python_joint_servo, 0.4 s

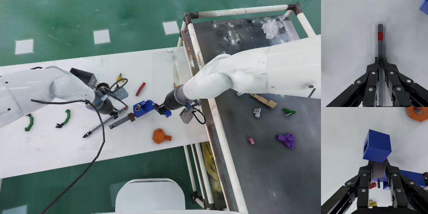R joints 103 -72 -122 74 80 32 106, 375 -40 76, 10 29 -95, -75 65 12, 23. L joints -80 63 84 -63 116 51 -77, 372 178 17, 10 -14 -98, -79 -62 1, 8. Camera 138 0 809, 32 -6 -95, -2 -100 5
right.servo_j([1.795, -1.264, -2.134, 1.291, 1.405, 0.558, 1.847])
right.gripper.move(0.023)
left.servo_j([-1.396, 1.104, 1.458, -1.099, 2.023, 0.885, -1.339])
left.gripper.move(0.008)

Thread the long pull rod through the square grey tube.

right.servo_j([1.783, -1.255, -2.102, 1.286, 1.399, 0.579, 1.828])
right.gripper.move(0.000)
left.servo_j([-1.462, 0.988, 1.458, -1.257, 1.938, 1.009, -1.316])
left.gripper.move(0.000)
